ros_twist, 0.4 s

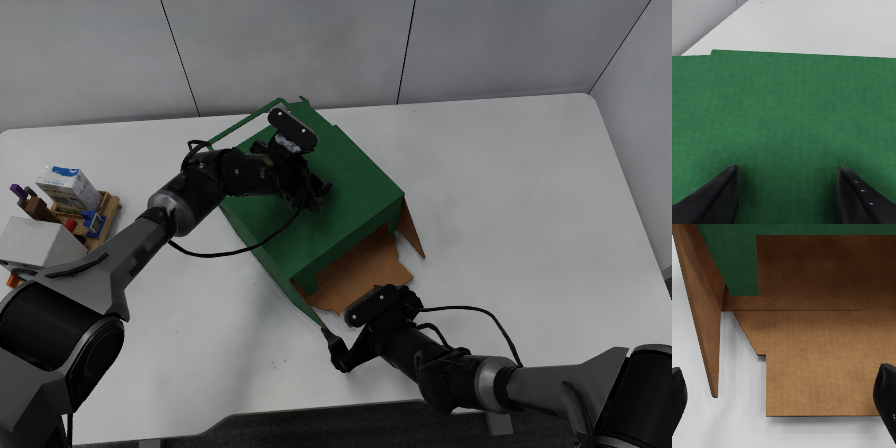R 252 -54 64, 62 46 -64, 59 -81 0, 98. L 456 1 137, 42 -52 -74, -78 -63 0, 50. Camera 12 -15 845, 45 -2 -89, -5 -100 0

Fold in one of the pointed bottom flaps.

right_twist: {linear: {x: 0.085, y: -0.038, z: -0.035}, angular: {x: 0.00, y: 0.00, z: 0.00}}
right_gripper: {position: 0.099}
left_twist: {linear: {x: -0.001, y: -0.001, z: 0.000}, angular: {x: 0.01, y: 0.01, z: 0.00}}
left_gripper: {position: 0.050}
